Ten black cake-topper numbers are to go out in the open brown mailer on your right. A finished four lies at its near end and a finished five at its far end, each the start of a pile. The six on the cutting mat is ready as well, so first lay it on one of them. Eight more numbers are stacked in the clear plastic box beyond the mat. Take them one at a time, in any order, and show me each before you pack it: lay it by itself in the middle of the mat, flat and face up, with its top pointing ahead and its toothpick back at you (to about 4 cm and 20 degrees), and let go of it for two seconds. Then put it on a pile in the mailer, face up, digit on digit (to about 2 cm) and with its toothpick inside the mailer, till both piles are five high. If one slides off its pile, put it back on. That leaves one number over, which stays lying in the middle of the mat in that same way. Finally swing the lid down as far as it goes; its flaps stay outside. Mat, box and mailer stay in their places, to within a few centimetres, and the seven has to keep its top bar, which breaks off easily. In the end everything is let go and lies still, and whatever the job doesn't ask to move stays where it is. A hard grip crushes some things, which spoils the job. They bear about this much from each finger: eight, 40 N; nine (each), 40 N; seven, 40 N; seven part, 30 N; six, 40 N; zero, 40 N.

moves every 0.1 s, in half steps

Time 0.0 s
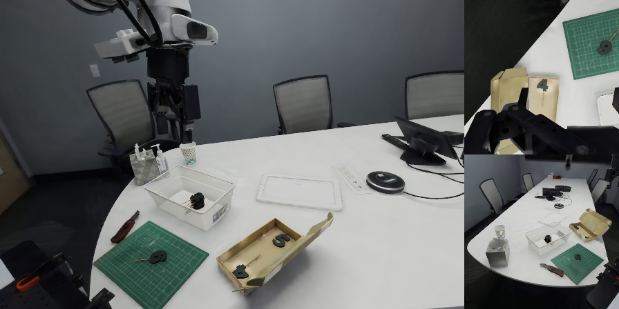C528 R467549355490598484432505574088e381448297

R489526509501508498500
R476552515501518496500
R454596532503532490500
R436630543504544489500
R422652548506550489500
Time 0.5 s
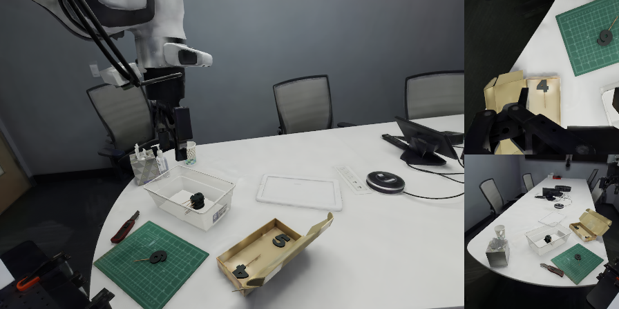C528 R462562360492599486445507583088e382448299

R417660549508554488500
R418660547508558488500
R418658547507558490500
R418656547509558490500
R420656548509558492500
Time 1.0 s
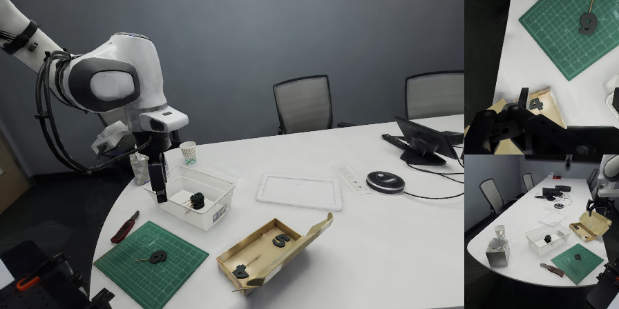C528 R448591369496600493477506597088e387450309

R420658546509558492500
R422660547508558494500
R427662546508554494500
R431666545506548495500
R439666539505536497500
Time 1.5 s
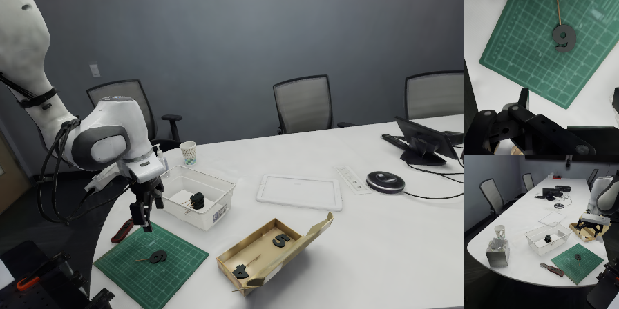C528 R433620378499600499509501600088e398460329

R447666535503528499500
R467640530501518498500
R481614526501512498500
R494572519501506498500
R502536513
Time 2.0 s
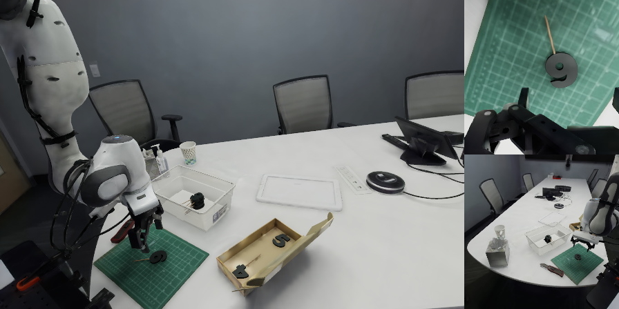C528 R426642382500600500517500599088e404475348

R503512509
R504500508
R501496504
hold
hold
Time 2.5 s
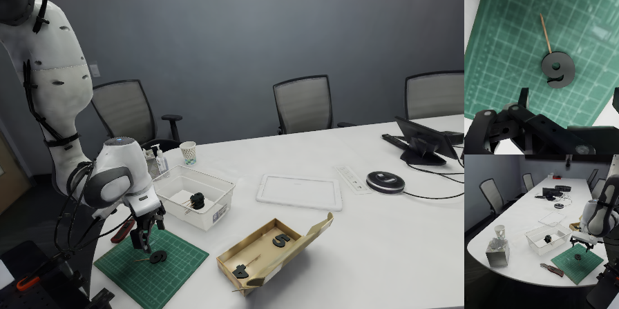C528 R427643383500600501518499598088e405477349

hold
hold
hold
R501498496
R501498496
R501498496
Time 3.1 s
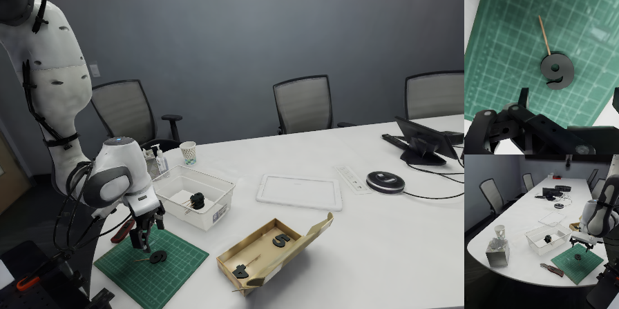C528 R426643383500600501519499598088e405477350

R497520495498486499489
R494542494498472499489
R487566494498458499480
R487584494500450500488
R494584498500460500490
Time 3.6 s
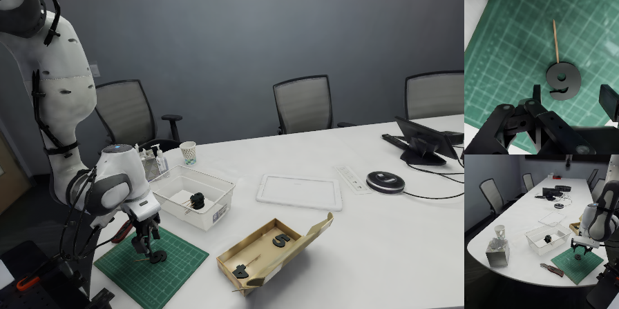C528 R424649382500600500502500600065e406482353

R500576500500474500500
R505558506500484500500
R506544506500488500500
R506528508502490501500
R506520506502492501500
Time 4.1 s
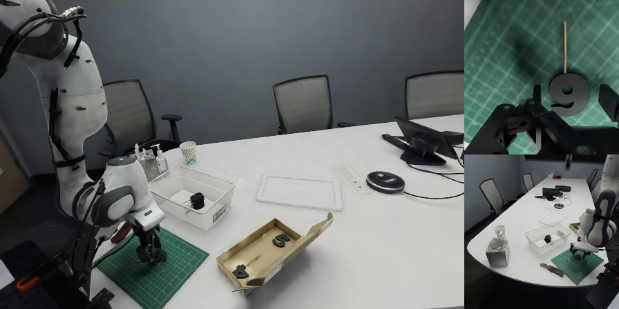C528 R424657382500600499496501600065e408489357

R505514504502492501500
R503512503502492501500
R504512501502494501500
R502512501502494501500
R502512501
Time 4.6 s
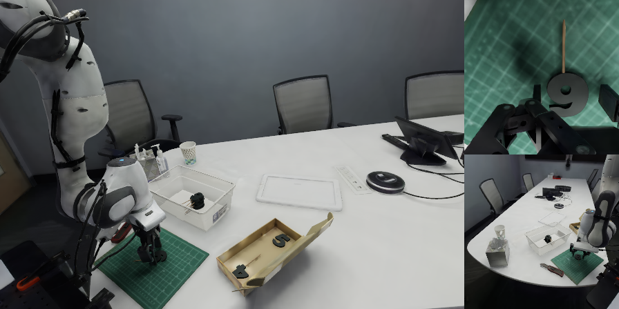C528 R424658382500600500494500600065e408490358

R503510499
R502506501
hold
hold
R497496501
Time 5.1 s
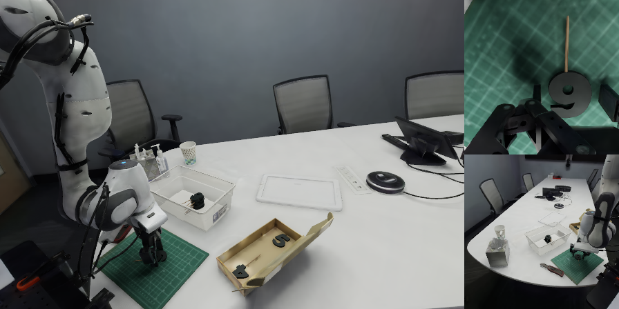C528 R425659382500600500493500600065e409491358

R496496501
R496496501
R496496501
R497496501
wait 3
R500496500500500500460
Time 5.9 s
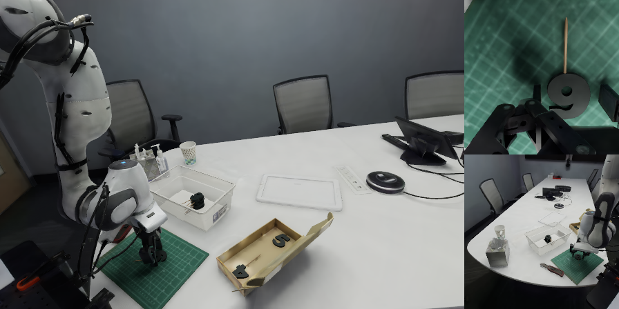C528 R424659382500600500493500600063e409491358

R500496500500500500460
R500496500498500499460
R500496500498500499460
R499498497498500499460
R497500497498500499460
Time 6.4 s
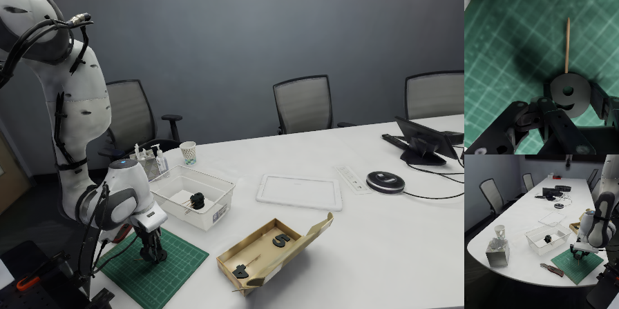C528 R425659382500600501493499600046e409491358

R497500497498500499460
R497500497
R499500497
R499500496
R499500496
R502468494
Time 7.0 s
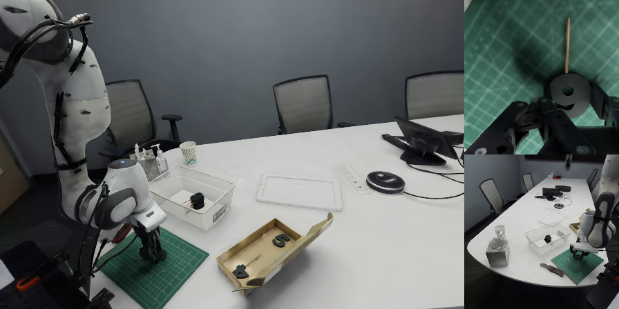C528 R424659383500600500493500600046e409490357

R502434494
R515380499500500500490
R525336502500498500490
R567330507500490500490
R604338508500482500490
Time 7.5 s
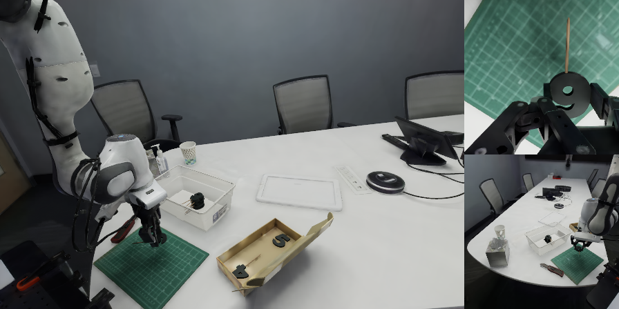C528 R429639385500600499491501600046e405475347

R646380511502474501490
R674420515502470501490
R689462525502466501490
R697490535500466500490
R695516546499464502490
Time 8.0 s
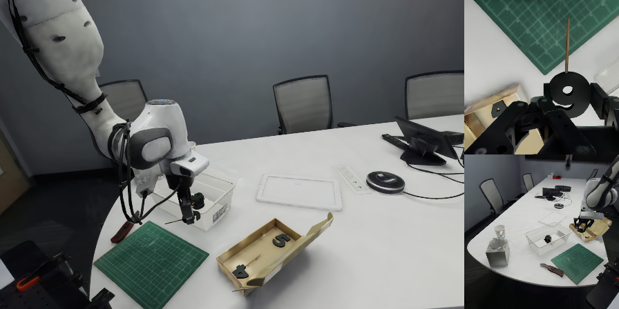C528 R460623386501600499474501597046e412469333

R697538552501464503490
R699562555501466503490
R701578554502466501490
R700588551502468501490
R698592551502468501490
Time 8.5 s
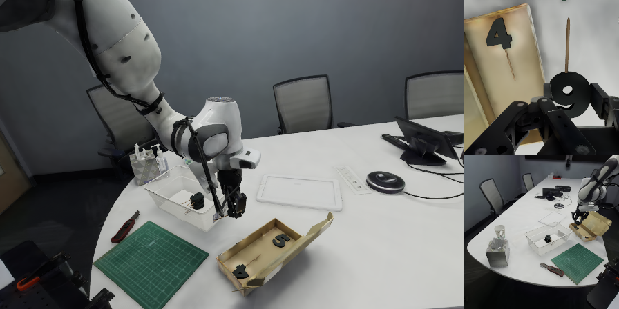C528 R493627393500600499455501589046e428484334

R666584545502474501490
R639576538502478501490
R592560527502486501490
R559544519503492499490
R537532510
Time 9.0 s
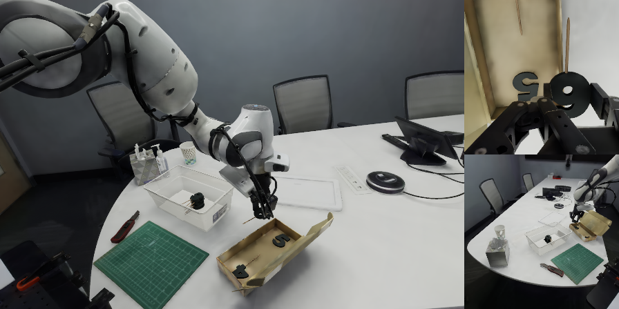C528 R511635398499600499446500584046e437501336

R526526504
R521522498
R520522496
R516522495
R511518497
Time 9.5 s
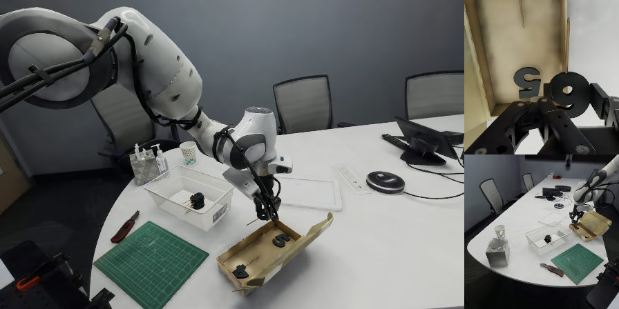C528 R513637398500600500446500584046e438503336

R506510500
hold
R499496504
R497494501
R496496499
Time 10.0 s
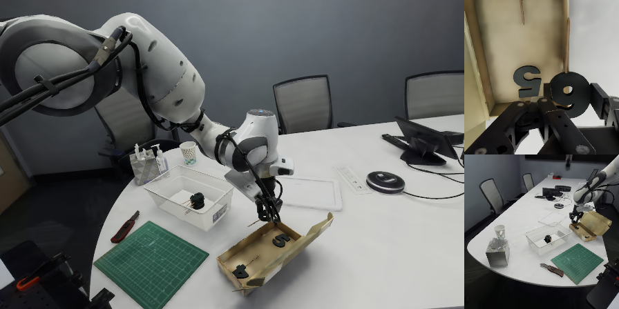C528 R514638398500600500445500584046e439506336

R497496497
R497496497
R497496497
R497496497
R497496497
R497496497
R514502483
R533506469
R557534453
R577560443
R565586460
R550604482
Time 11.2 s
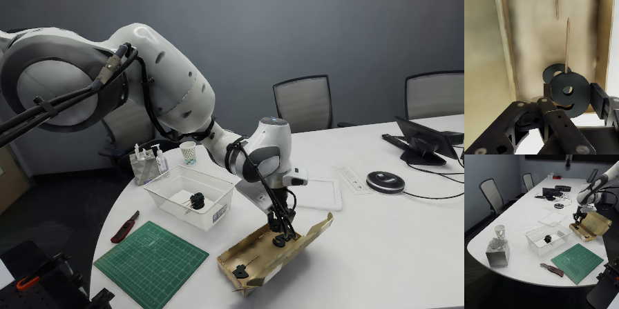C528 R522644389500600499445501584046e442510333

R528596503
R519580514
R518556516
R516538516
R515524513
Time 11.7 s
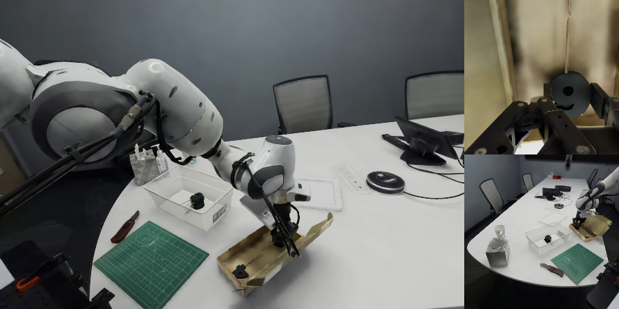C528 R524654389500600500445500584046e444521334

R513518511
R510514507
R508514507
R506514506
R505514504
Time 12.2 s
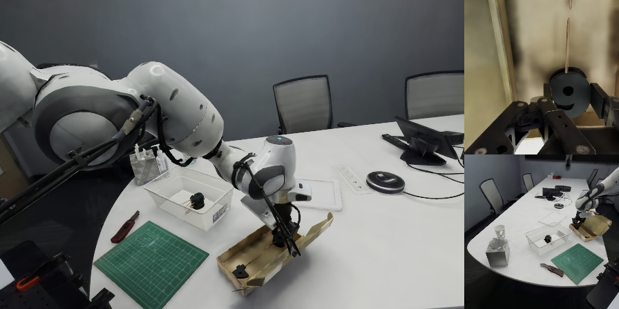C528 R525655390500600500445500584046e444523334

R503514503
R503510503
R504506501
R502500501
hold
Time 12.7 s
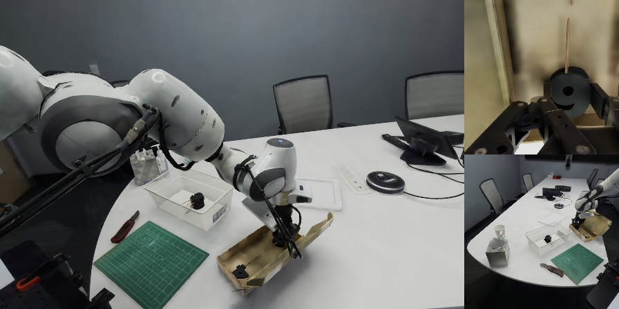C528 R525657390500600500445500584046e444525334

hold
hold
hold
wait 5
R496498499499500502516
R496498499499500502516
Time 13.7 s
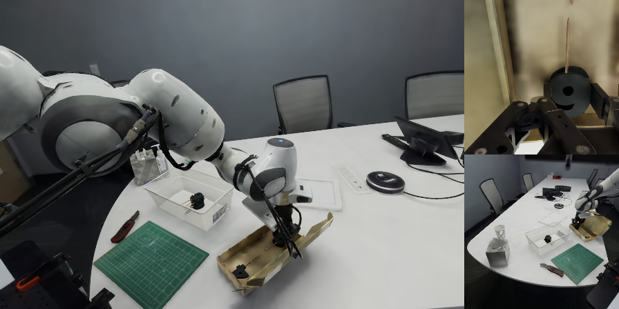C528 R525657390500600500445500584048e444525334

R498498499500500500516
R500498500500500500510
hold
hold
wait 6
R498466499
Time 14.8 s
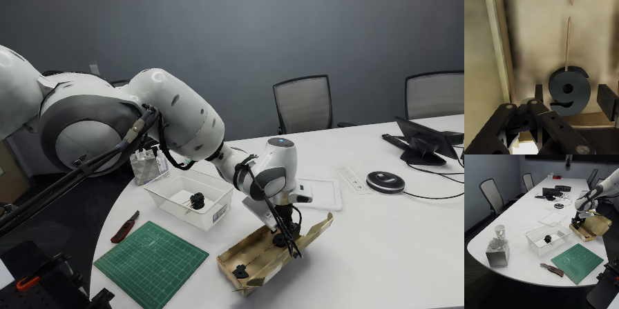C528 R525656390500600500445500584062e444524334

R498434499
R482386511500498500500
R460348519499494502500
R414356546499486502500
R372376566499480504500
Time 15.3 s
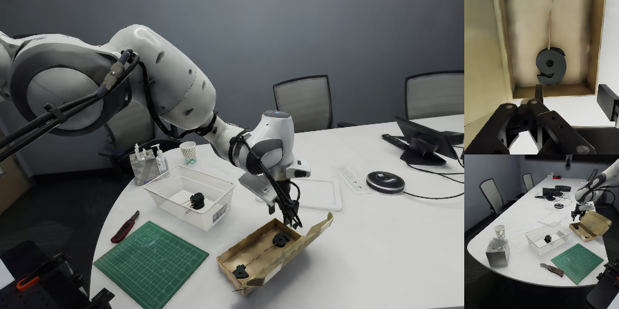C528 R523636396501600501442500581062e440509335

R339408583499476504500
R327432588497474503500
R330450591498474499500
R339458591499474497500
R346472594501474496500
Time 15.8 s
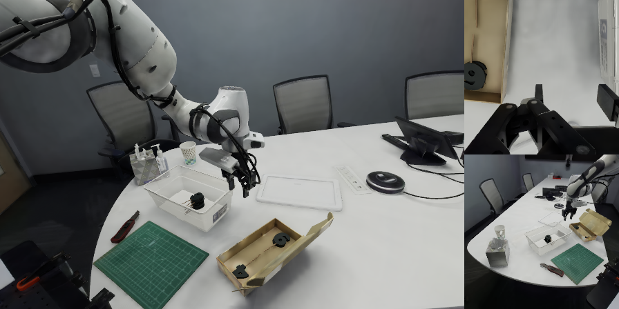C528 R491624416497600499428499569062e429493342

R351480597502476494500
R355494601502476492500
R357504606504478493500
R366530604504482493500
R375552601504486493500
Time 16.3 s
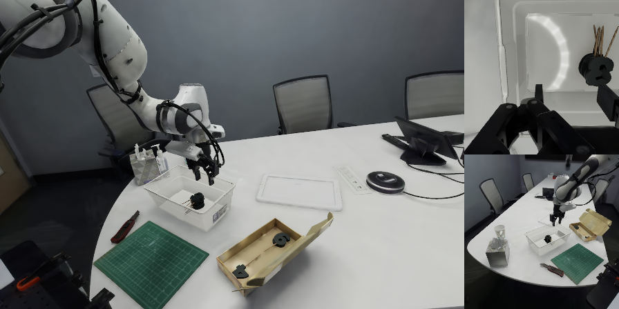C528 R460624434497600498418499557062e419489350

R411564581504492493500
R443574566506496495500
R483556547506500494500
R512538535506502494500
R524520531506502494500
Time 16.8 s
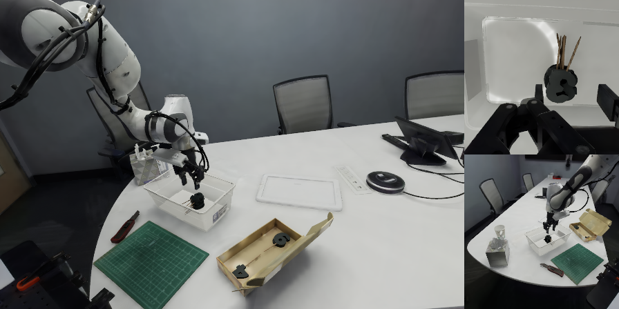C528 R448633440497600497416499554062e415494356

R524510531506502494500
R519508531506502494500
R516510528506502494500
R511512525506502495500
R505510516
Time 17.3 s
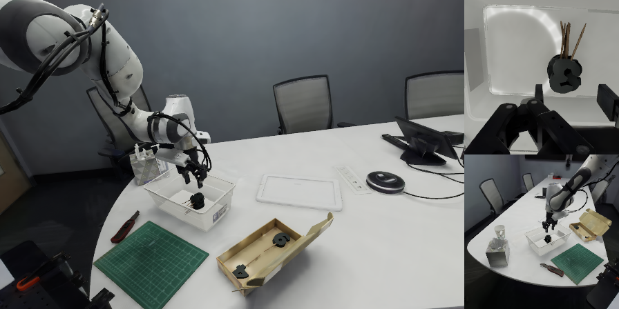C528 R451634443500600499416500554062e415496356

R501506511
R498502506
R497498503
R496496499
R497496497
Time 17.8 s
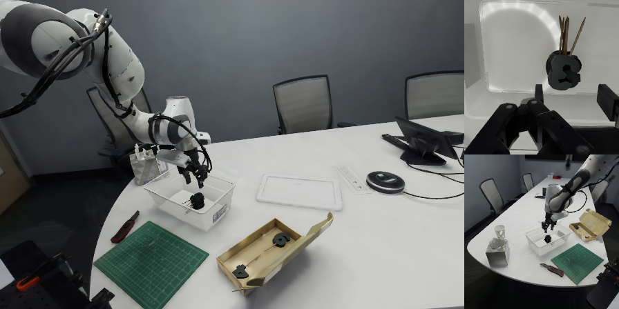C528 R451634444500600500416500555062e416497357

R499496497
R499496496
R499496496
R499496496
R499496496
R499496496
R496514492500522500500
R493532489499542502500
R487550488500562500500
R485566487500572500500
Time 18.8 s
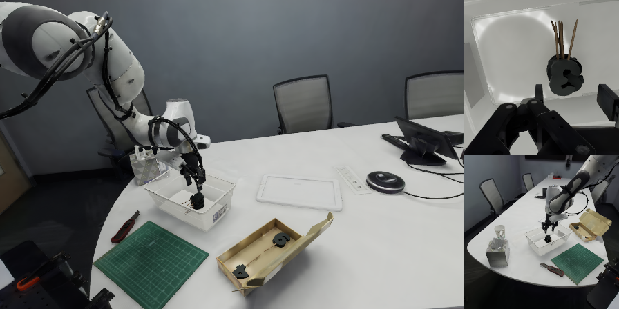C528 R450638443500600500430500571062e415498358

R486566491500554500500
R490560497500532500500
R498544499500514500500
R503532503500508500500
R506520506
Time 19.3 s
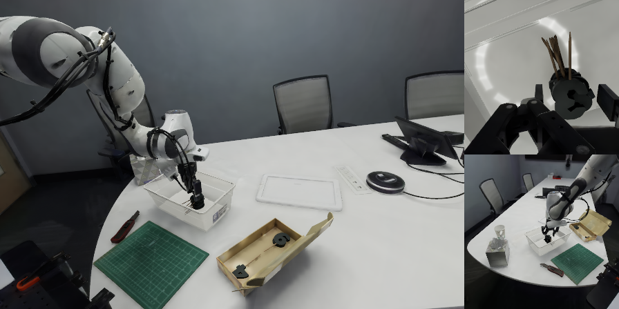C528 R448646441499600499443500582062e414502361

R505514510
R505512510
R503512509
R504512508
R502512507
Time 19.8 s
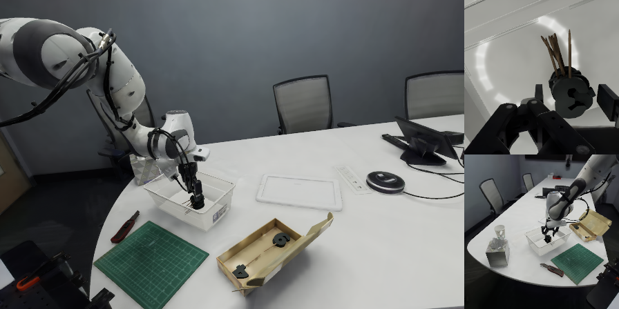C528 R448646441499600500444500583062e414503361

R502512507
R501508504
R501504503
hold
hold
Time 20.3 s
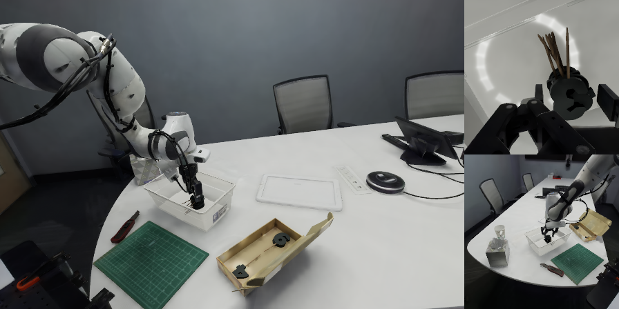C528 R448647442500600500445500583062e413504362

hold
hold
hold
hold
R499498497500498500460
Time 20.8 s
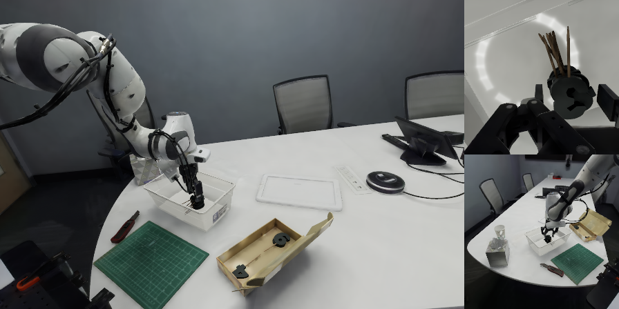C528 R449647442500600500444500583060e413504362

R499498497500500500460
R499498497500500500460
R499498497500500500460
R499498497500500500461
R499498497500500500461
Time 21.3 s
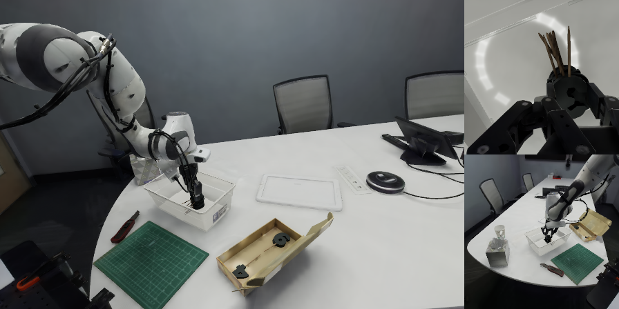C528 R449647442500600500444500583039e413504362

R499498497500500500461
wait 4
R499470497
R499442497
R496394492
R492354485
R467358439497490503490
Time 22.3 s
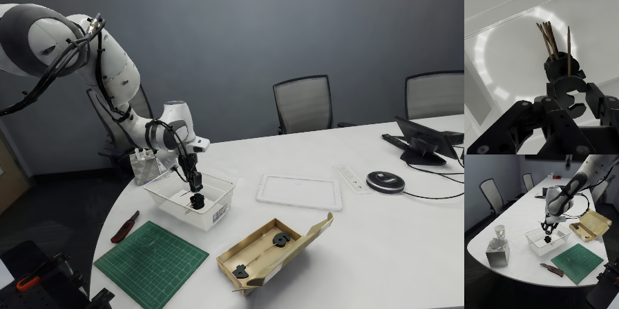C528 R450635444502600502444499583039e411496359

R444376394495482503490
R420424350494476505490
R410462327495472503490
R407484319497468501490
R408492320499466502490
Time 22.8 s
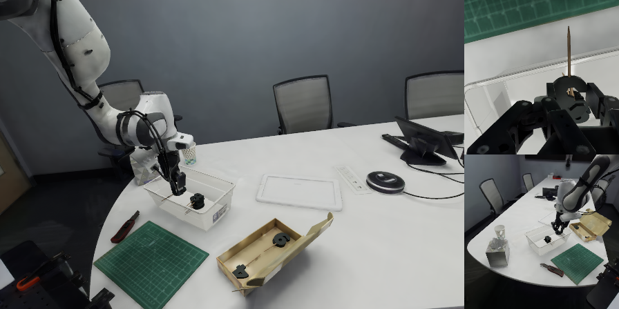C528 R438625419500600499432500573039e407476347

R410492327500466500490
R415490332502466501490
R424520350503472499490
R433550367503476499490
R452594401501484498490
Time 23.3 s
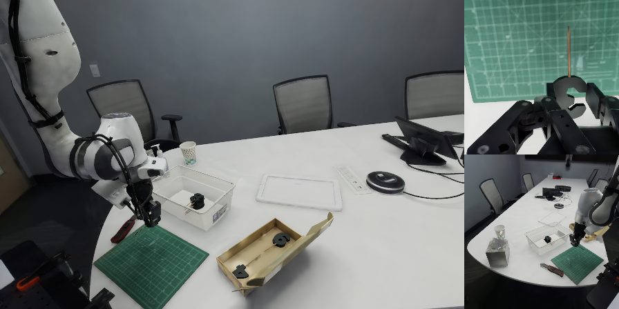C528 R422632389499600499420499561039e404469341

R465626432501490498490
R480636471501494498490
R491636495
R502612513
R511586525
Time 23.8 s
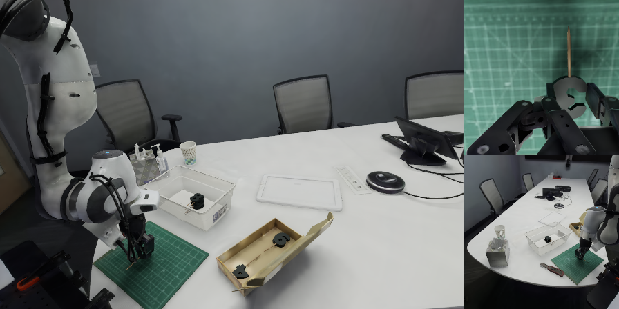C528 R417651379499600499418499558039e407483353

R516560530
R514540530
R512526527
R509518526
R507514523
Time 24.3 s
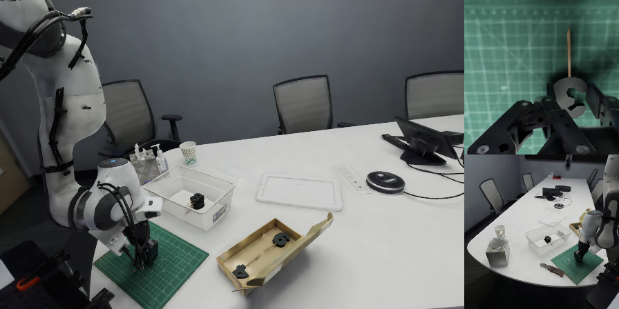C528 R418656380499600499418499557039e408489357

R505512523
R506512521
R506512521
R505510516
R503508511
